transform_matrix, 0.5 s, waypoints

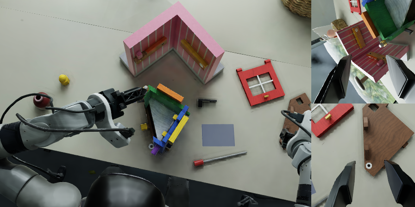R 290 -356 61, 50 -7 -86, -16 -99 -1, 41. L 266 52 227, 57 -56 -60, -19 62 -76, 50. Camera 77 -32 936, 25 5 -97, 20 -98 0
right matrix: 0.851 -0.156 0.501 0.290 -0.138 -0.988 -0.074 -0.356 0.507 -0.006 -0.862 0.061; gripper: 0.041
left matrix: -0.800 -0.190 0.568 0.266 -0.546 0.622 -0.561 0.052 -0.247 -0.760 -0.602 0.227; gripper: 0.050

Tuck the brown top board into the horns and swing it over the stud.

right matrix: 0.853 -0.157 0.498 0.289 -0.137 -0.988 -0.077 -0.357 0.504 -0.003 -0.864 0.060; gripper: 0.042
left matrix: -0.644 0.219 0.733 0.291 -0.199 0.877 -0.437 0.051 -0.739 -0.427 -0.521 0.297; gripper: 0.051
